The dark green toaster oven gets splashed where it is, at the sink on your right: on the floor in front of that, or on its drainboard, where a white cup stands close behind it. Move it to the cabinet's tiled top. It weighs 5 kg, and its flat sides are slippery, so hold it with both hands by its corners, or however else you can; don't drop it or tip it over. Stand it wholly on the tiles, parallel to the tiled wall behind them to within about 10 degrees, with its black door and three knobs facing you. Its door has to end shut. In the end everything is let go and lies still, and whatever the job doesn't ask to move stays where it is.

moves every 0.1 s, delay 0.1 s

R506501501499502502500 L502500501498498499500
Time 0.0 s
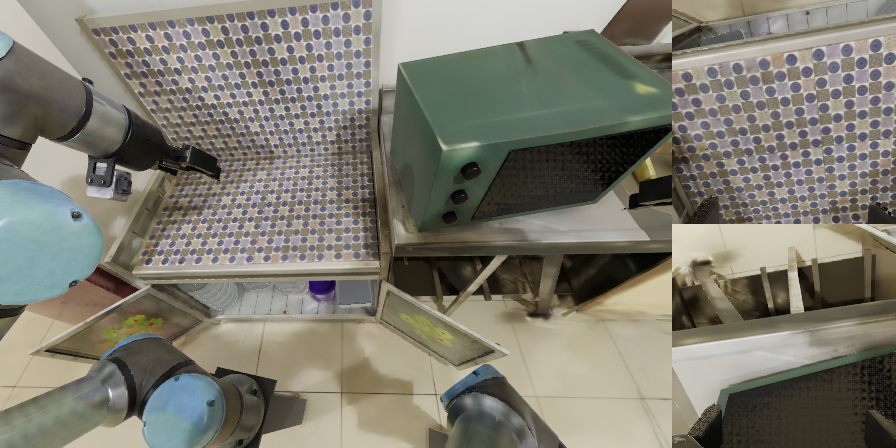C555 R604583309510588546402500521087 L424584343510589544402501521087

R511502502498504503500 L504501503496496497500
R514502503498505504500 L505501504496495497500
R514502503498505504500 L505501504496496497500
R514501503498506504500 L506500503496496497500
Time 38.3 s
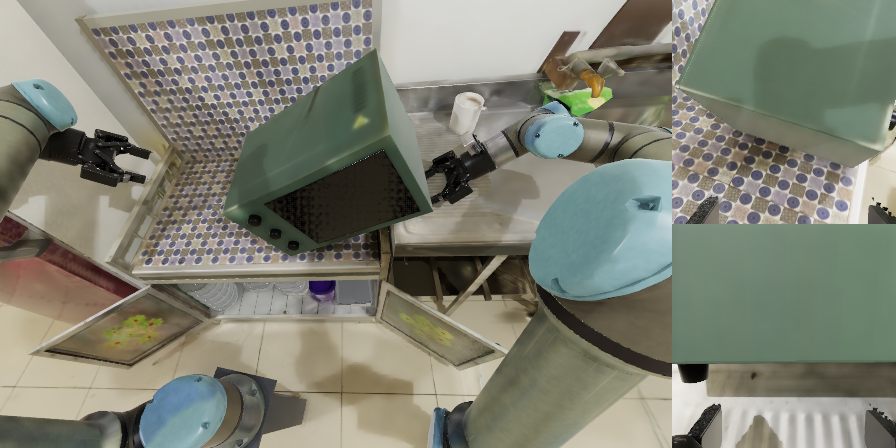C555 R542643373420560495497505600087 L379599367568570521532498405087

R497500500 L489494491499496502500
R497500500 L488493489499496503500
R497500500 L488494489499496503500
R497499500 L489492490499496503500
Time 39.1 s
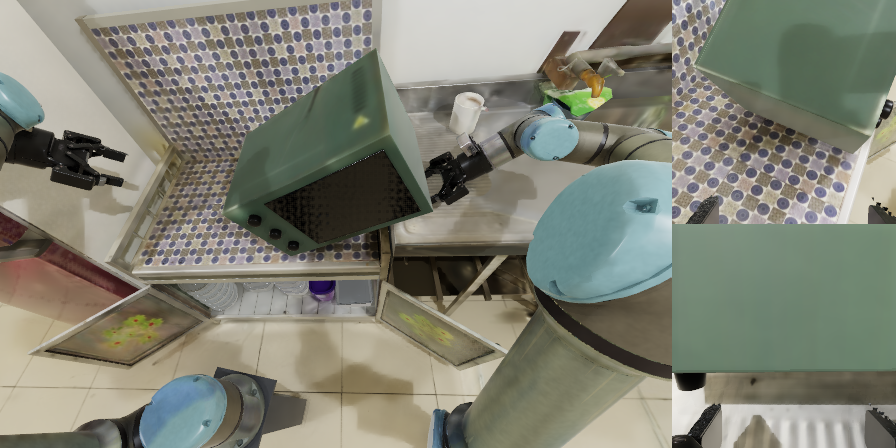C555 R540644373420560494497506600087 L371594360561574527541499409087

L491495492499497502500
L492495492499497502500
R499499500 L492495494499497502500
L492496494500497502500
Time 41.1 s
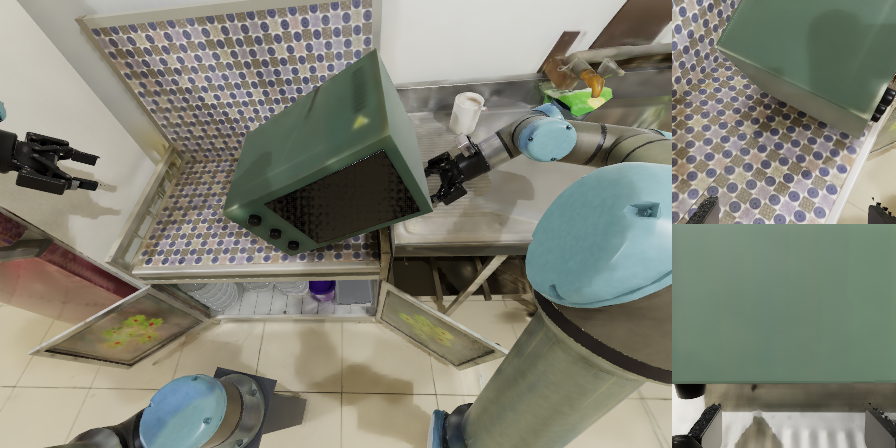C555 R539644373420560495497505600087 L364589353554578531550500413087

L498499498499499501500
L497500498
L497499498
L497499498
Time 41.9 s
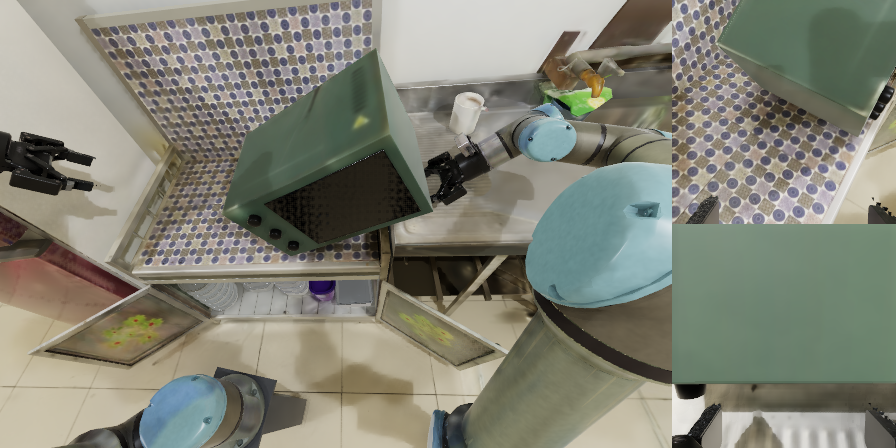C555 R539643373420560495497505600087 L363588352553579531551500414087

hold
R499499500
R499498500
R498495500
R497492500
R493491501
R491492502
R489494502
R489495502
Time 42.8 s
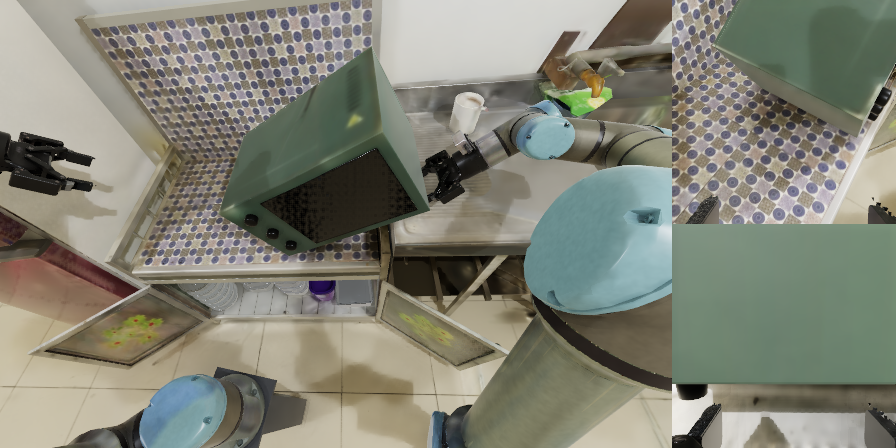C555 R537642373420560494497506600087 L363588352553579531551500414087

R488497501500501501500
R487498501
R487498500
R488498501
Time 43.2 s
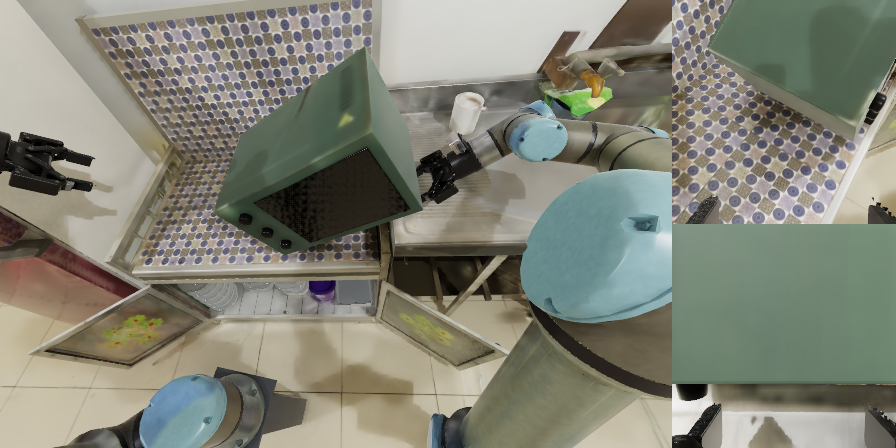C555 R533641373420560495498506600087 L363588352553579531551500414087

R492498501501501500500
R493498501
R492498500
R491498501
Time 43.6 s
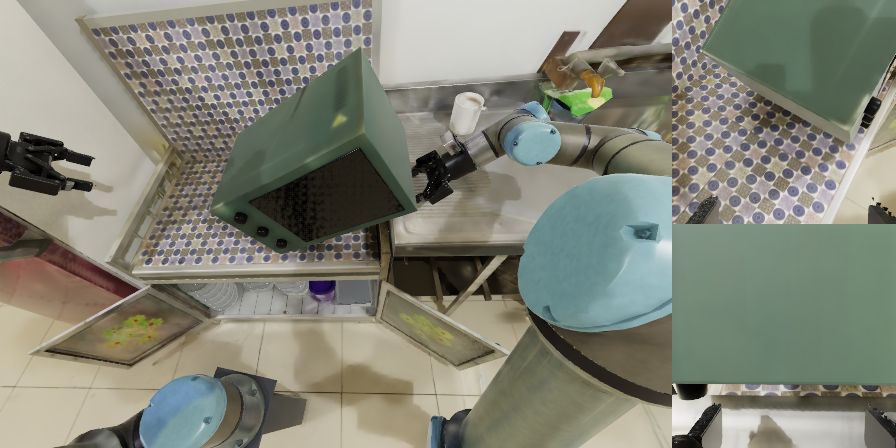C555 R530641373420560496499506600087 L363588352553579531551500414087

R492498501
R493498501
R493498501500501500500
R493498501
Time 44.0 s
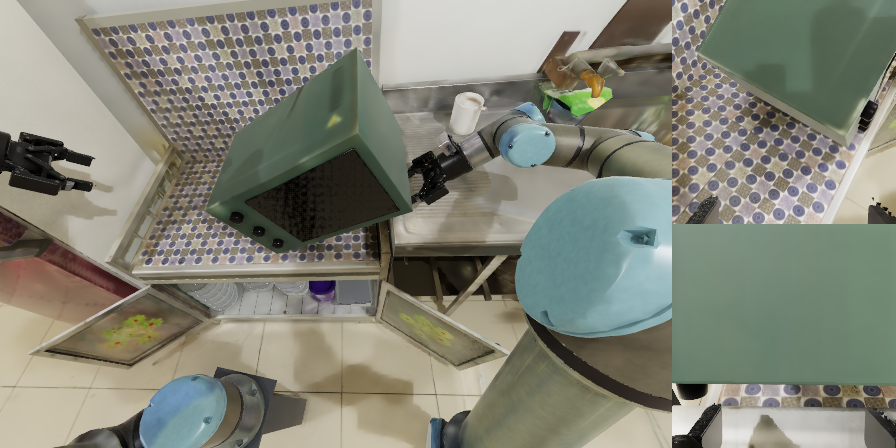C555 R528641372420560496499506600087 L363588352553579531551500414087

R494497501
R495498501
R495498501
R495498501
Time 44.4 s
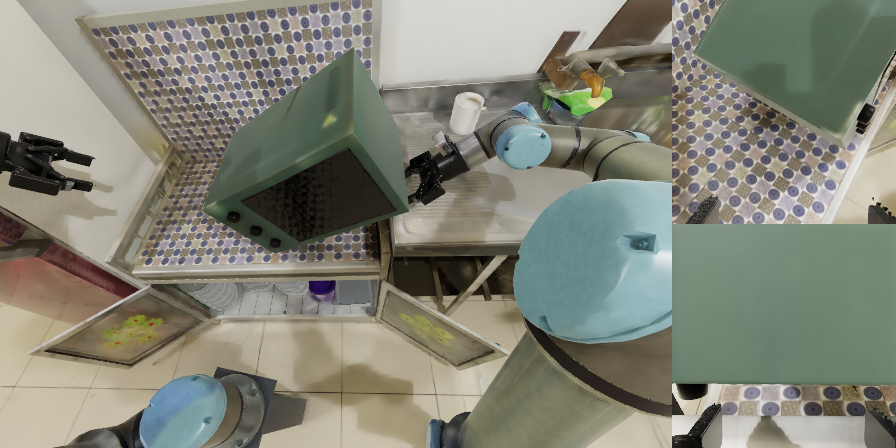C555 R526641373420560496499506600087 L363588352553579531551500414087

R495498501
R496498501
R497498501
R497498501
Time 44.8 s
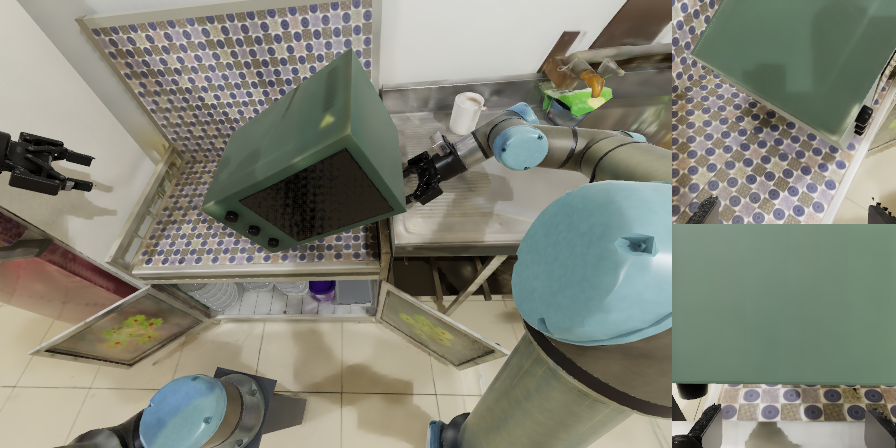C555 R524641372420560496499506600087 L363588352553579531551500414087

R497498501
R496498501
R496498500
R496497501
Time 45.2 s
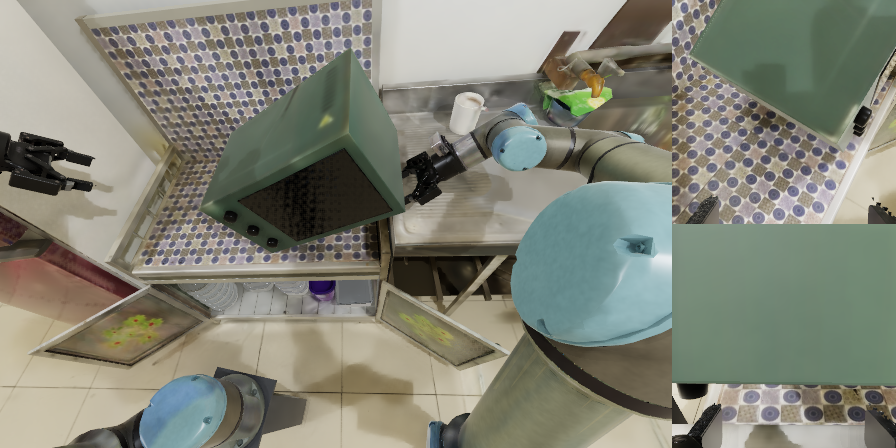C555 R524641372420560496500506600087 L363588352553579531551500414087

R496497501
R497498501
R497498501501501501500
R497498501
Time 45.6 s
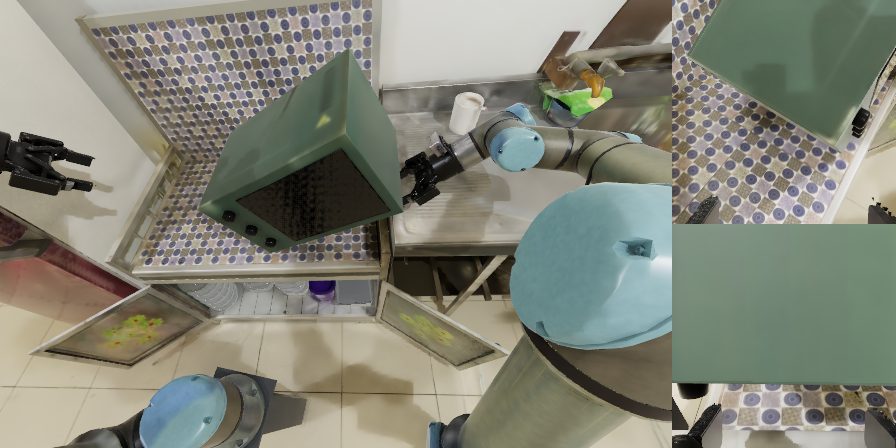C555 R523641372420560496500506600087 L363588352553579531551500414087

R497497501
R499497502
R499497501
R499498501
R499498501
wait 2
R498499501
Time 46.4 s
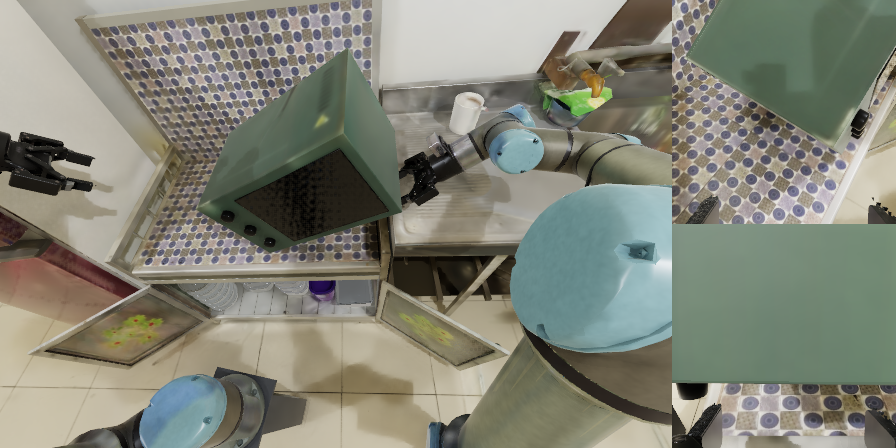C555 R522641372420559497500506600087 L363588352553579531551500414087

R497499501
R492499501
R489500501
R485500501500501500500
R484500501
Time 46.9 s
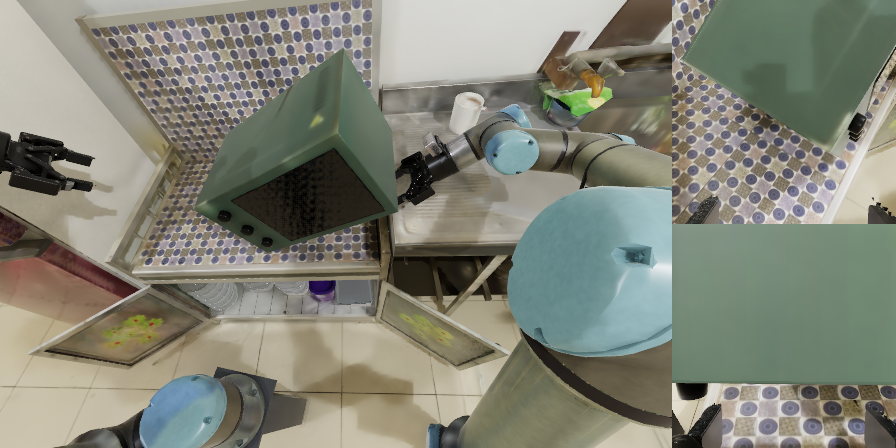C555 R519641373420560497501505600087 L363588352553579531551500414087

R488500500
R488500500
R488501500
R489500501
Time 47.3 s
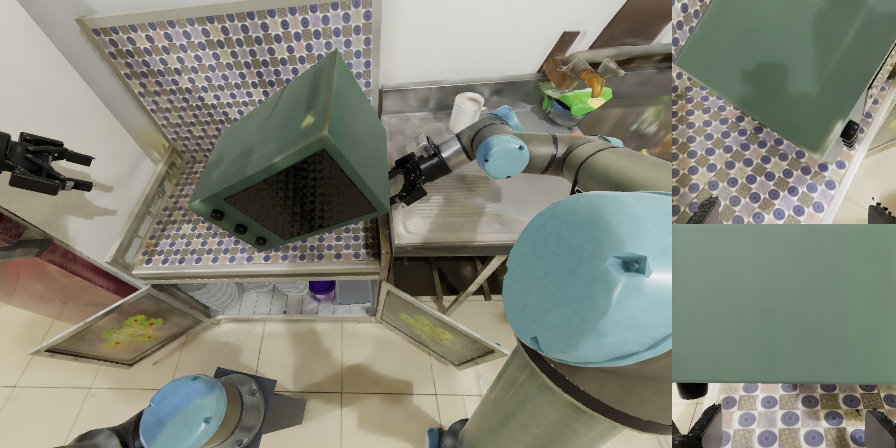C555 R514641373420560498501506600087 L363588352553579531551500414087

R488502501
R488503501
R488503501
R489505501
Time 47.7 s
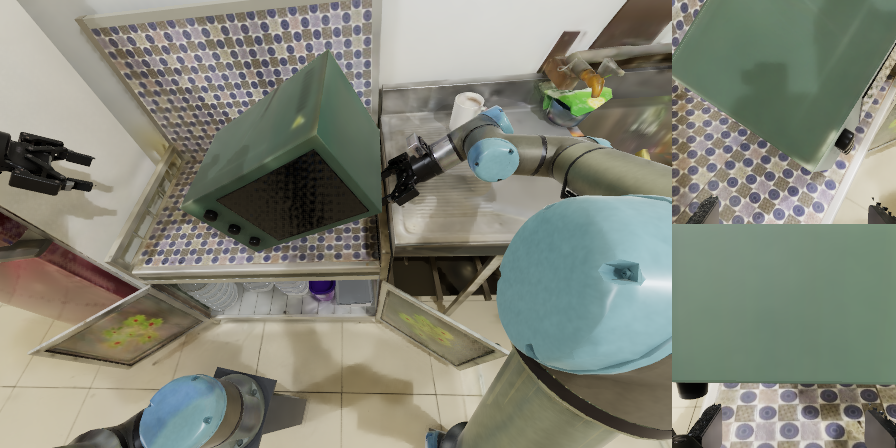C555 R510641373420560498501505600087 L363588352553579531551500414087

R488506502
R489506502
R489505502
R489507503
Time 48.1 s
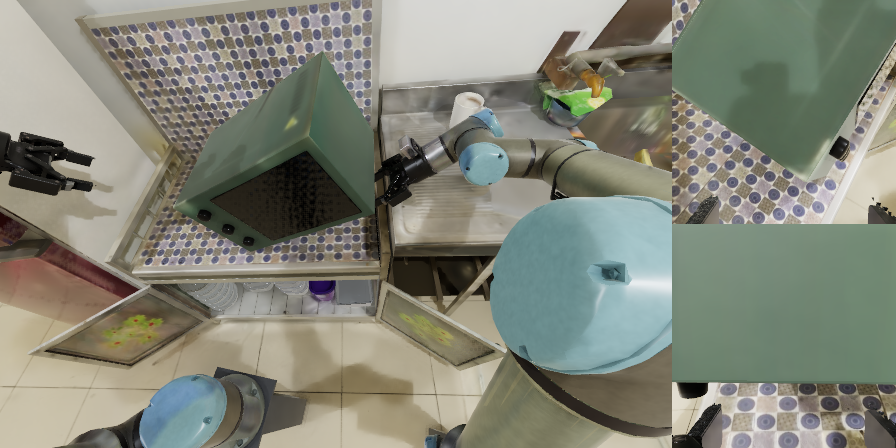C555 R506642374420560498501505600087 L363588352553579531551500414087

R489506502
R490507503
R489507503
R490507503
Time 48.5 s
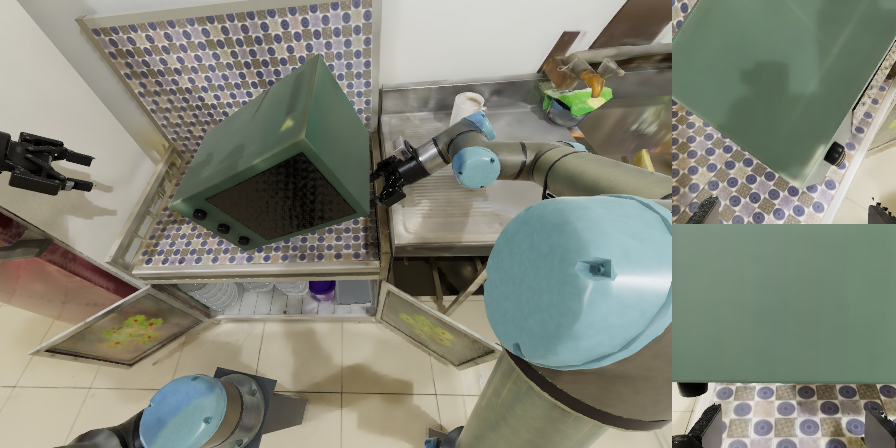C555 R503644374420560498501506600087 L363588352553579531551500414087

R490506503
R490507504
R490506503
R490506504
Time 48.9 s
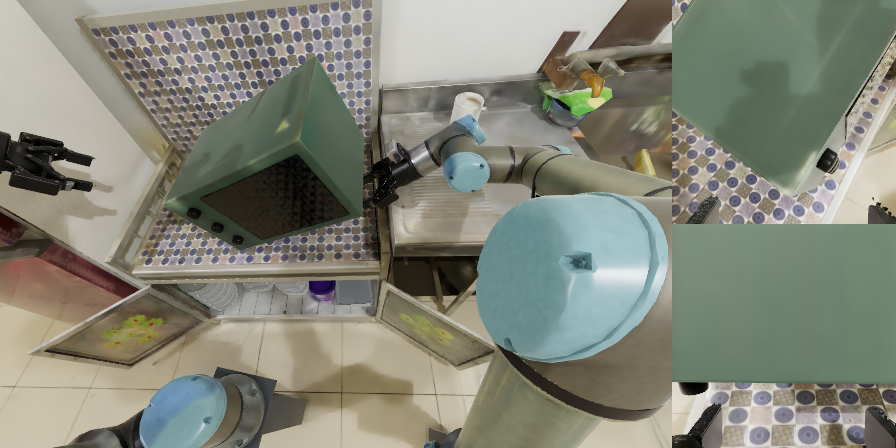C555 R499646375420560498501506600087 L363588352553579531551500414087

R489506504
R490506504
R490506504
R490507505500499500500
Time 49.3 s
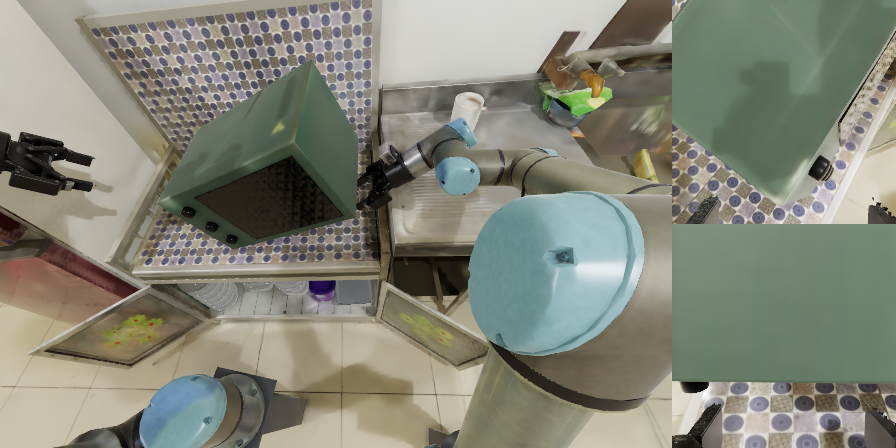C555 R495648376420560498501506600087 L363588352553579531551500414087

R491506504
R491505504
R490506504
R490506504
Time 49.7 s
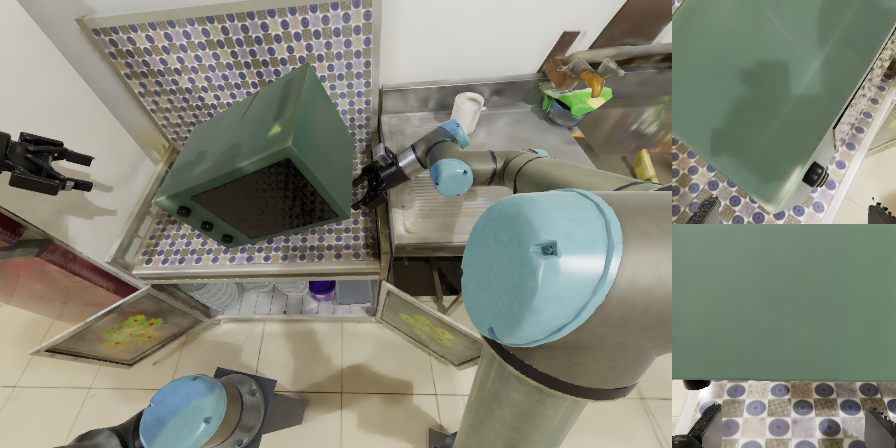C555 R492650377420560497500506600087 L363588352553579531551500414087

R490506505
R490507506501499500500
R491506505
R491506505
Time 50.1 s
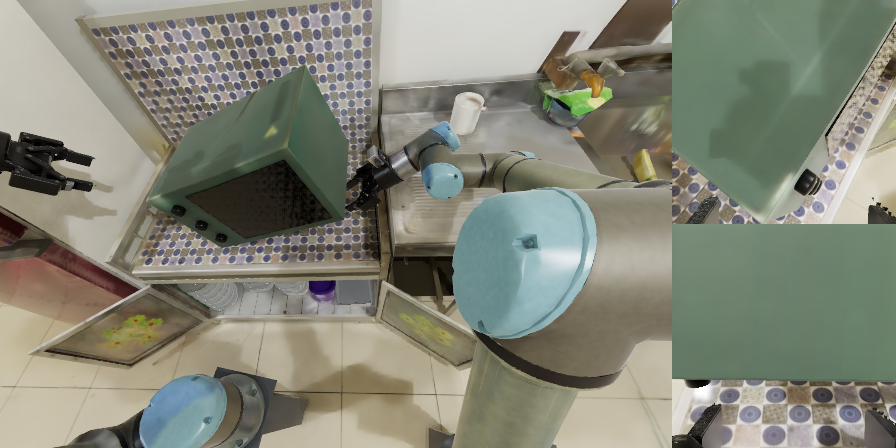C555 R488653378420560496500506600087 L363588352553579531551500414087

R490506506500499500500
R491506505
R491506505
R490508505500499499500
